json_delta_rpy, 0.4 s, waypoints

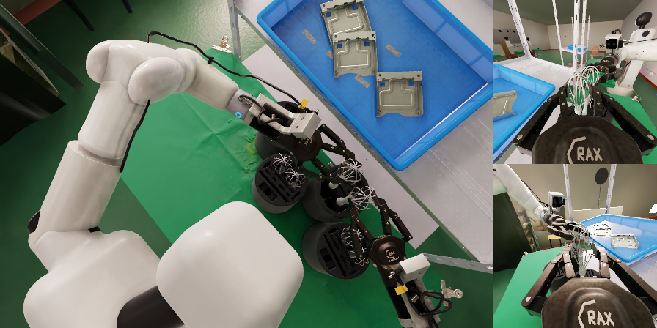R 475 -121 405, 38 92 -5, 93 -38 -1, 48. L 495 -67 408, 28 -95 -10, -96 -29 2, 48. Camera 240 -7 1109, 14 15 -98, 75 -66 0

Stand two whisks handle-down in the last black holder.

{"right": {"position": {"x": 0.4, "y": -1.8, "z": -26.8}, "rotation": {"roll": -0.7, "pitch": 0.0, "yaw": 0.0}, "grip": 0.45}, "left": {"position": {"x": -1.5, "y": -0.4, "z": -26.1}, "rotation": {"roll": 0.1, "pitch": 0.1, "yaw": 0.0}, "grip": 0.45}}
